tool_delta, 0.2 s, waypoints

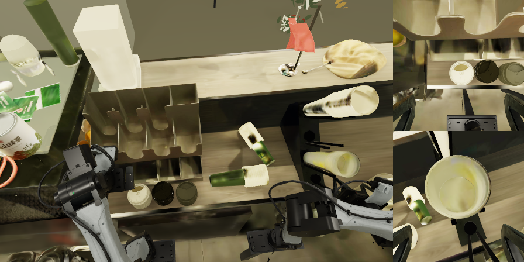R 495 695 258, 6 36 93, 97 20 -14, 98. L -275 637 266, -6 87 49, 99 2 10, 98. Camera 962, -2 82 57, 100 2 0

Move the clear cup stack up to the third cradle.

R517503524503507499501 L500500500
